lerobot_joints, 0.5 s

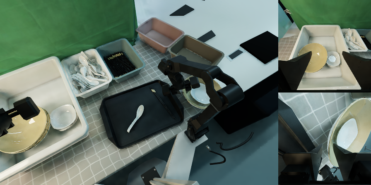R joints -2 91 57 -70 24 29, 202 -383 67, -23 -40 -88, -41 -78 47, 29. L joints 1 71 82 -51 1 -1, 347 306 304, 76 -1 -65, 1 -100 2, 86. Camera -27 27 745, 44 -25 -86, -49 -87 0
{"right_j1.pos": -2.0, "right_j2.pos": 90.6, "right_j3.pos": 56.5, "right_j4.pos": -69.9, "right_j5.pos": 24.2, "right_j6.pos": 28.7, "right_grip.pos": 33, "left_j1.pos": 0.7, "left_j2.pos": 71.3, "left_j3.pos": 81.8, "left_j4.pos": -51.0, "left_j5.pos": 0.8, "left_j6.pos": -0.7, "left_grip.pos": 100}

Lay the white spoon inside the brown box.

{"right_j1.pos": 5.9, "right_j2.pos": 89.0, "right_j3.pos": 74.3, "right_j4.pos": -87.3, "right_j5.pos": 16.2, "right_j6.pos": 39.2, "right_grip.pos": 48, "left_j1.pos": 0.7, "left_j2.pos": 71.3, "left_j3.pos": 81.8, "left_j4.pos": -51.0, "left_j5.pos": 0.8, "left_j6.pos": -0.7, "left_grip.pos": 100}
